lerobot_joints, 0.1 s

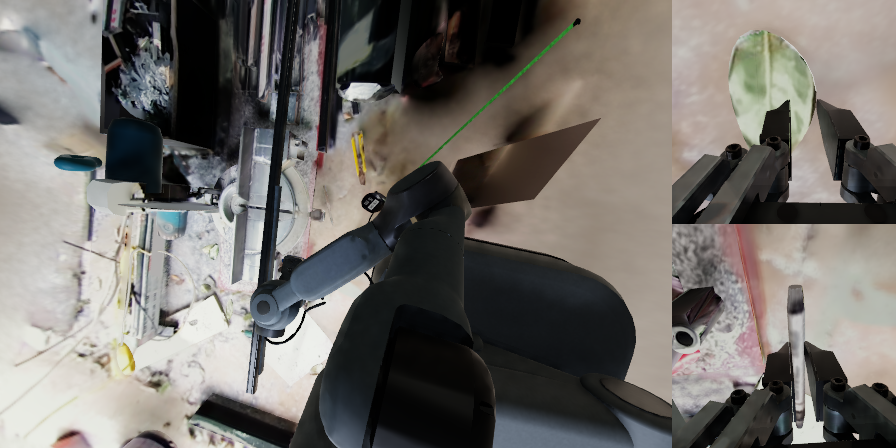R joints -69 62 -9 115 118 44 82, 217 -71 136, 0 17 -98, -100 0 0, 10. L joints 36 -17 81 -102 -75 14 -24, 64 370 20, 0 0 -100, -45 -90 0, 17. Camera 45 -365 954, 15 12 -98, -97 -18 -17
{"right_j1.pos": -69.2, "right_j2.pos": 62.4, "right_j3.pos": -9.2, "right_j4.pos": 115.3, "right_j5.pos": 117.7, "right_j6.pos": 43.7, "right_j7.pos": 82.0, "right_grip.pos": 9, "left_j1.pos": 36.0, "left_j2.pos": -17.2, "left_j3.pos": 80.9, "left_j4.pos": -102.0, "left_j5.pos": -74.8, "left_j6.pos": 13.9, "left_j7.pos": -24.4, "left_grip.pos": 17}

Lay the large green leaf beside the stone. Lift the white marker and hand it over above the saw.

{"right_j1.pos": -70.2, "right_j2.pos": 63.5, "right_j3.pos": -7.8, "right_j4.pos": 115.4, "right_j5.pos": 116.0, "right_j6.pos": 42.2, "right_j7.pos": 83.0, "right_grip.pos": 0, "left_j1.pos": 36.0, "left_j2.pos": -17.2, "left_j3.pos": 80.9, "left_j4.pos": -102.0, "left_j5.pos": -74.8, "left_j6.pos": 13.9, "left_j7.pos": -24.4, "left_grip.pos": 39}
